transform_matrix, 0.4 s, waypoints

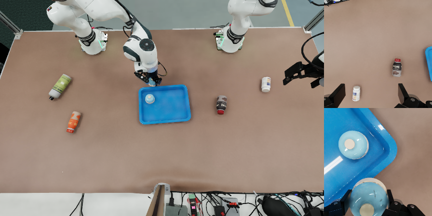R 338 -51 77, 1 -1 -100, -59 -81 0, 64. L 587 512 503, 4 2 -100, -15 -99 -2, 90. Camera 864 33 1038, -33 -2 -94, 0 100 -2
right matrix: 0.807 -0.590 0.010 0.338 -0.590 -0.807 -0.010 -0.051 0.014 0.002 -1.000 0.077; gripper: 0.064
left matrix: 0.988 -0.147 0.042 0.587 -0.148 -0.989 0.018 0.512 0.039 -0.024 -0.999 0.503; gripper: 0.090

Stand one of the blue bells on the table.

right matrix: 0.785 -0.619 0.000 0.271 -0.619 -0.785 0.000 -0.054 0.000 0.000 -1.000 0.054; gripper: 0.023
